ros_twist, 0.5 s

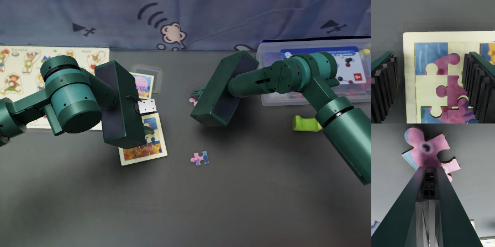R 496 -37 22, 24 41 -88, -88 48 -2, 2. L 427 85 39, 5 -27 -96, -98 -21 0, 45. Camera 221 -8 714, 28 0 -96, 0 -100 0

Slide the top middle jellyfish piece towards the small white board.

right_twist: {linear: {x: -0.055, y: 0.033, z: -0.001}, angular: {x: 0.00, y: 0.00, z: 0.11}}
right_gripper: {position: 0.002}
left_twist: {linear: {x: 0.002, y: 0.011, z: 0.000}, angular: {x: -0.01, y: -0.01, z: 0.00}}
left_gripper: {position: 0.044}
